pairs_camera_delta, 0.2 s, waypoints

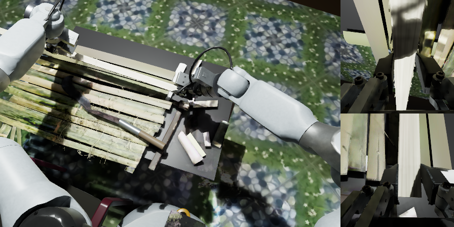R 17 -99 958, -59 -4 81, 32 -93 18, 28. L -473 -268 1012, -34 6 94, -33 93 -18, 28. Camera 914, 0 -39 -92

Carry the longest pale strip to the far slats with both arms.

R: position x=+28 y=-46 z=+19 rotation rx=+2.4 ry=-0.1 rz=-1.0 grip=-28 | L: position x=+20 y=-30 z=+17 rotation rx=+1.9 ry=-0.2 rz=-1.6 grip=-28
